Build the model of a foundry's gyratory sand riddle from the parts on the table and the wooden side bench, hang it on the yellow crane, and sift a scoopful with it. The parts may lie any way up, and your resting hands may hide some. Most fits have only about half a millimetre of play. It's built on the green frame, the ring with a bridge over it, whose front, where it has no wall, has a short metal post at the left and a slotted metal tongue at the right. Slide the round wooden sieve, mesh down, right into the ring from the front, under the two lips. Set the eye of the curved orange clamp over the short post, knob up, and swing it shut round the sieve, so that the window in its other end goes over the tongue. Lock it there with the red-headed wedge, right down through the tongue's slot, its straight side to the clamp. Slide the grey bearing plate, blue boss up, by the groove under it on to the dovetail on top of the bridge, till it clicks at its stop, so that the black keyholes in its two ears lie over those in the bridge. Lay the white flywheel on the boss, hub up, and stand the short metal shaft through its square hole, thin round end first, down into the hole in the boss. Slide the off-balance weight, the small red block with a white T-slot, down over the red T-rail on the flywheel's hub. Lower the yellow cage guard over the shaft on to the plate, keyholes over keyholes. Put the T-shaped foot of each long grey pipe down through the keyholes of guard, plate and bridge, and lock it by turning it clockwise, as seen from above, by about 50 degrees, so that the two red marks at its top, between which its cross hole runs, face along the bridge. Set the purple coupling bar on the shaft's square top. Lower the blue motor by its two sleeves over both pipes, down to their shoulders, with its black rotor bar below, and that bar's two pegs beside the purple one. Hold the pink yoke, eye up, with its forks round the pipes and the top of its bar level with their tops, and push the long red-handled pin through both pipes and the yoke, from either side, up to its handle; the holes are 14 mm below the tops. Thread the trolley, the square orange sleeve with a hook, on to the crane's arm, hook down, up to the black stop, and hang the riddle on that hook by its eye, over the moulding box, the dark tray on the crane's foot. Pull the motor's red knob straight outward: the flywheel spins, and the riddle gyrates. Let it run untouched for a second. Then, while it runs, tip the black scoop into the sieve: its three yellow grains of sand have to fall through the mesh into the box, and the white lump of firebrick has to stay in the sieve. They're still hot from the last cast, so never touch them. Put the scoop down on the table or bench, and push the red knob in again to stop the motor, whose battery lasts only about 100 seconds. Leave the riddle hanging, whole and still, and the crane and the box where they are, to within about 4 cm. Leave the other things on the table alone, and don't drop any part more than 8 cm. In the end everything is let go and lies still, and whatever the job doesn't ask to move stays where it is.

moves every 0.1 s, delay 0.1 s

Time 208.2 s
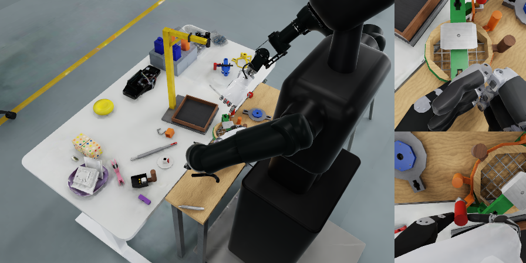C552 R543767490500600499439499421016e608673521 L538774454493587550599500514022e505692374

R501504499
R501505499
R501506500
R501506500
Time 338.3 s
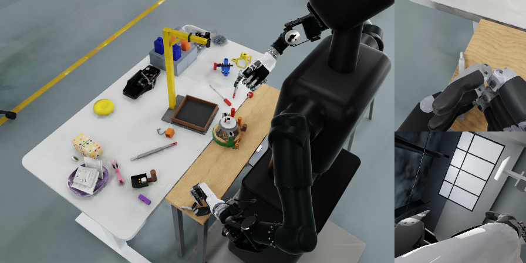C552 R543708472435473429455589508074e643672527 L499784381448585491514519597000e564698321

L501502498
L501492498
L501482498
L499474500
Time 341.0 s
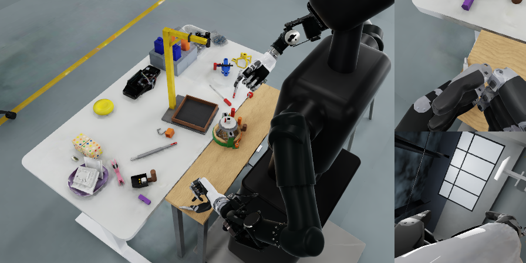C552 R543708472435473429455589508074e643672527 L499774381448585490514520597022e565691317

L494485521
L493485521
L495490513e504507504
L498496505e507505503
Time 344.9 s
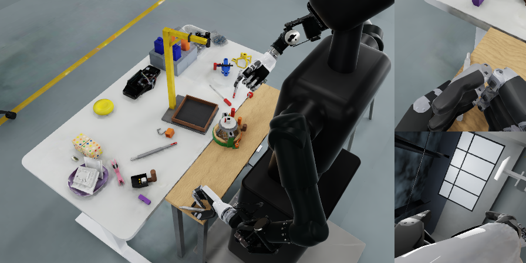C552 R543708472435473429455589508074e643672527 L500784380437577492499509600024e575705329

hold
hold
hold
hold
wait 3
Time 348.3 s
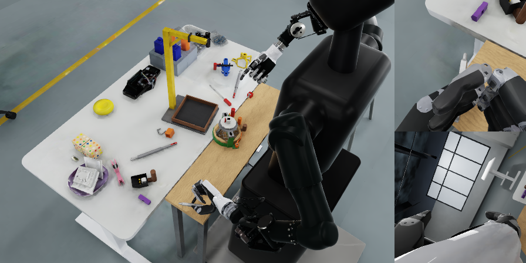C552 R550710485430483431462591516075e652666526 L500775380437577493499509600011e577699325

R508504514503502498500e506488499
R508504514502502498500e505488499
R505498515503502499500
R506501514502502498500
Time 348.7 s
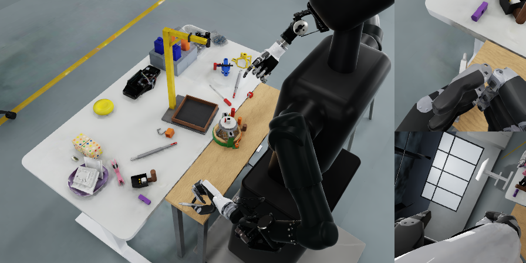C552 R553712490428487432465592520075e654662526 L500775380437577493499509600011e577699325

R506502513502502498500
R507503514502502498500
R507503514502502498500
R507503514502502498500
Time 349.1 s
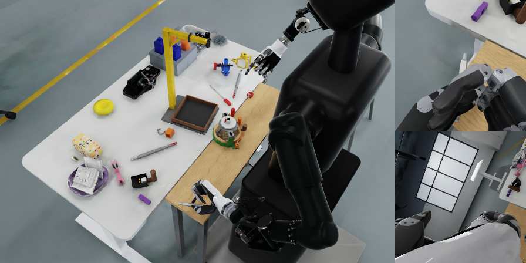C552 R555712495426491434468592523075e657660525 L500775380437577493499509600011e577699325

R508503514502502498500
R508503514503502498500
R508503514503502498500
R507503513502502498500
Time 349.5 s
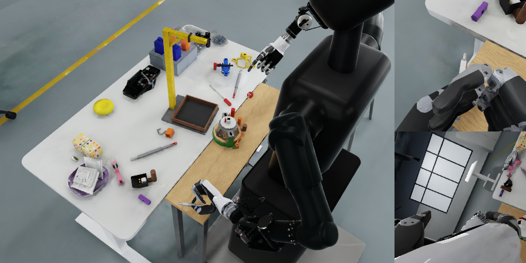C552 R558713500424495435471592526075e659658524 L500775380437577493499509600011e577699325

R504502508
R504502507501501499500e500492499
R505503509501501498500e500491499
R502496512
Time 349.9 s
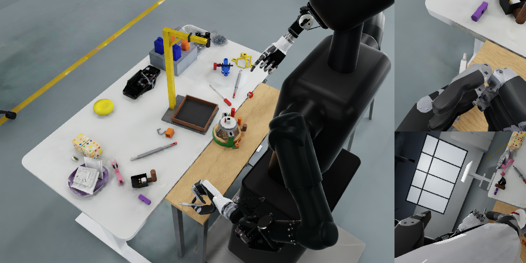C552 R561716503423498437475593528075e660657523 L500775380437577493499509600011e577699325

R504499509502501499500
R504501508
R503501507502501499500
R503502507
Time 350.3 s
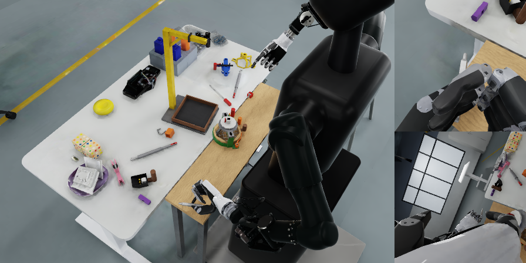C552 R562715506422500437476592530075e661655523 L500775380437577493499509600011e577699325

R504501506
R504501506501501499500
R503502506
R503502505
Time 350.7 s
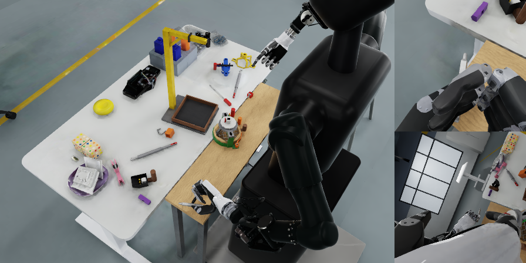C552 R563715508422502438477592532075e661655523 L500775380437577493499509600011e577699325

R503502504501501499500
R503502505
R503501504e499493499
R503501505e499493499
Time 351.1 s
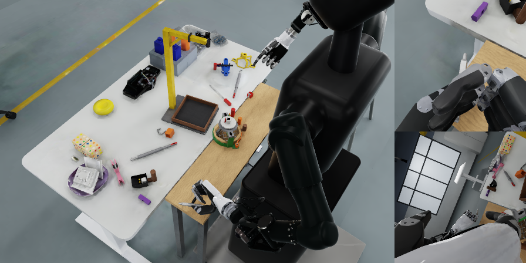C552 R565717510421503439479592532075e662654522 L500775380437577493499509600011e577699325

R498494506502500501500
R501498505
R502501505501501499500
R502501505
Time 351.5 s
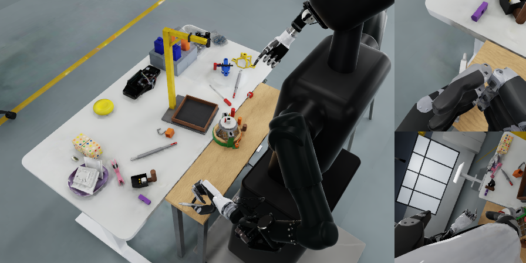C552 R565716511421504439479592533075e662653522 L500775380437577493499509600011e577699325

R502501503
R501500502
hold
hold
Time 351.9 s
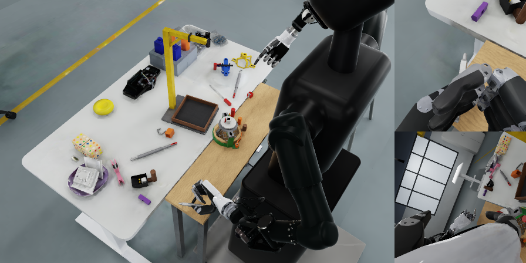C552 R565716512421505439479592534075e662652522 L500775380437577493499509600011e577698324

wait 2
L502482506497506504493
L505465512494513508493
L507467514493515510493
L507476514493514511493
L506481514494513511493
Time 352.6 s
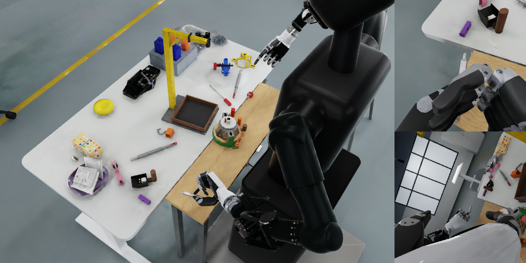C552 R565716513421505439479592534075e662652522 L501764384428569498515518597011e577692321

L507482515494513512493
L507484515494513512493
L507485515495513512493
L506487514495512513493
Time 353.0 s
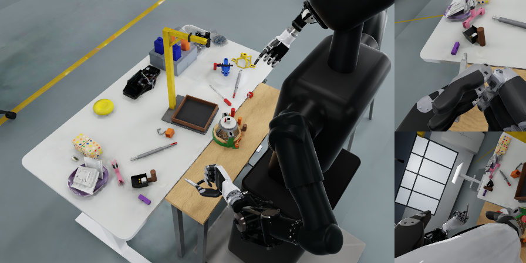C552 R565716513421505439479592534075e662652522 L503757390417555507528531591011e575689318

L506488514495511514493
L506488514496511514493
L506487515496511514493
L506488514496511515493
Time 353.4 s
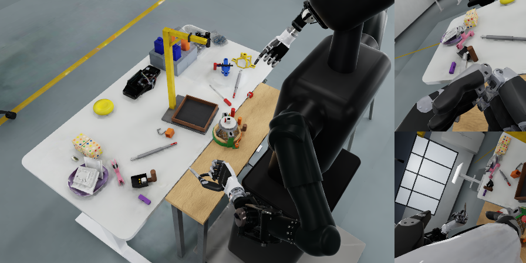C552 R565716513421505439479592534075e662652522 L506751396409538518535545582011e573688317

L506489514497511515493
L506490514497510515493
L505491514497510515493
L505491514498510516493
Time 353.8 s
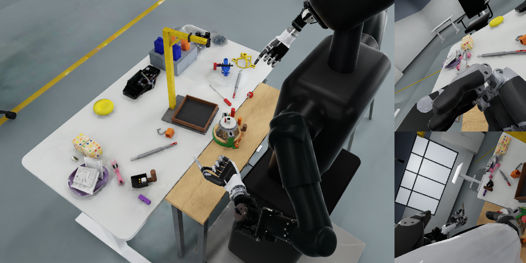C552 R565716513421505439479592534075e662652522 L508747402407518531535558574011e571689317

L505491513498510516493
L506492512498509516493
L506492513498509516493e485502499
L505493513499509516493e482502499
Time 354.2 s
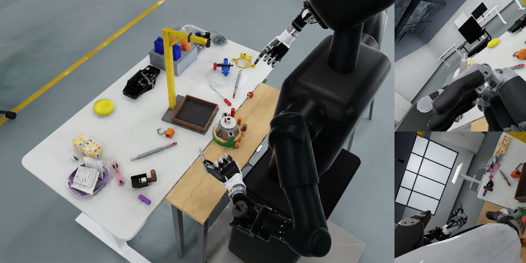C552 R565716513421505439479592534075e662652522 L510743407410497543530568567011e568690318

L505494513499509516493
L505495512499508516493
L504494512499508517493
L504494512500508517493e485506503
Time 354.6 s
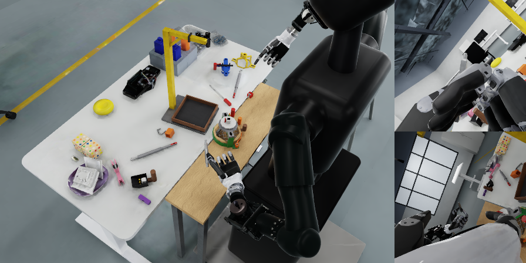C552 R565716513421505439479592534075e662652522 L512740412420477555521575562011e563692318

L504494512501508517493e483506503
L505495513500509517493
L504495513500508516493
L503495512501508516493
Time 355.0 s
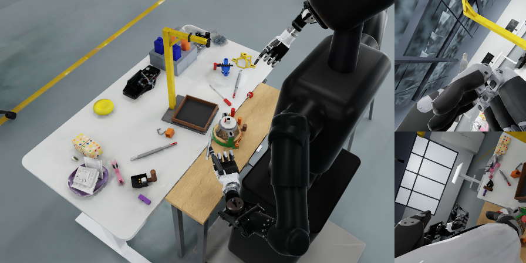C552 R565716513421505439479592534075e662652522 L515737417435458564509579561011e558695320

L504495512502508517493
L504495512502508517493
L503496512502507516493e487508508
L503496512502507517493e486508508
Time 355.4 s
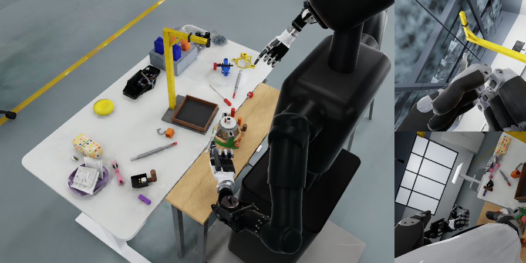C552 R565716513421505439479592534075e662652522 L517735422456443569496578562011e554699323

L504496512501509517493
L503496512502508516493
L503496513503508517493
L503496513503508517493
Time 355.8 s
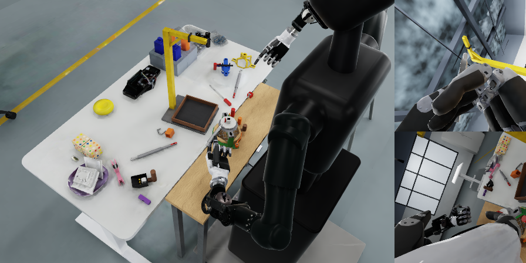C552 R565716513421505439479592534075e662652522 L519733427480433572485575565011e549702326

L502495513503508517493
L502495512503508516493
L502496512503508516493
L502496513503508517493
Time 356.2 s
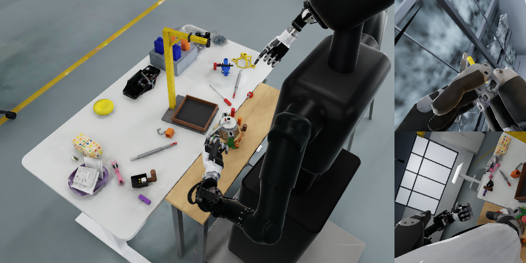C552 R565716513421505439479592534075e662652522 L521732432507429570476567570011e545706331

L502496513503508517493
L502496513503508516493
L503496513503508516493
L503496513503509516493
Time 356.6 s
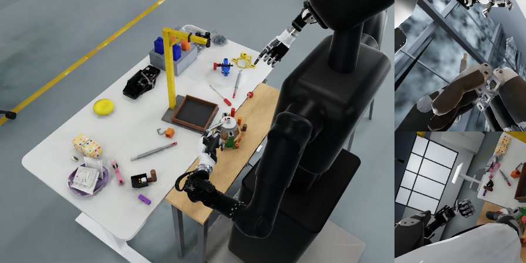C552 R565716513421505439479592534075e662652522 L523731437533432566470558576011e541709337

L503496513503509516493e481501513
L502496513503508516493e480498512
L503497512503509517493
L503498512502510517493
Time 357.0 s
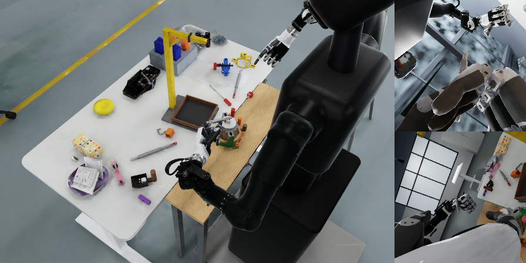C552 R565716513421505439479592534075e662652522 L524730441556440557467548582011e534710342

L503497513503509516493
L503496513503509516493e478492512
L504496514502509516493e474488511
L503499512501509517493
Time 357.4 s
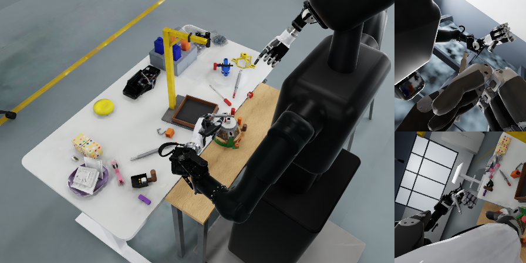C552 R565716513421505439479592534075e662652522 L526729446576455546469537587011e527709348

L504498512502510516493
L505498513502510516493
L505498514502509516493e477485513
L505498514502510516493e475481512
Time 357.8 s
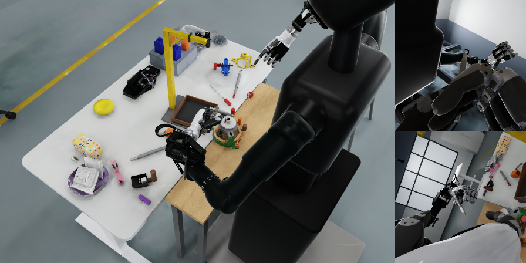C552 R565716513421505439479592534075e662652522 L528729451590474535473529592011e520706354

L504501511500510518493
L503500513500509517493
L504500513500509517493
L506500513501510517493e483483516
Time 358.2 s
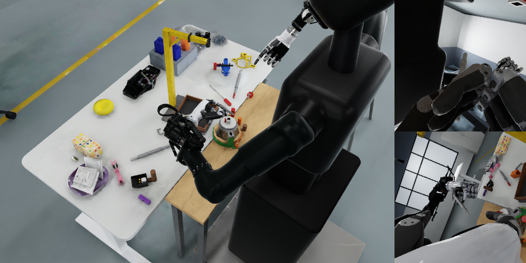C552 R565716513421505439479592534075e662652522 L529730456598498522479523595011e513700359

L506500513501510517493e482480516
L504502512499509518493
L504502513499509517493
L506503513500509517493
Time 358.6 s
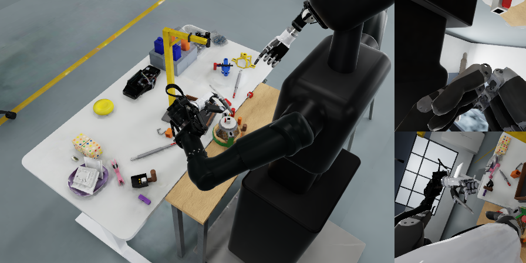C552 R565716513421505439479592534075e662652522 L531731460597522508487519597011e507694366

L507504513499509517493e490484519
L507505513499509517493e489482521
L505506513499508518493
L505509511499506515493
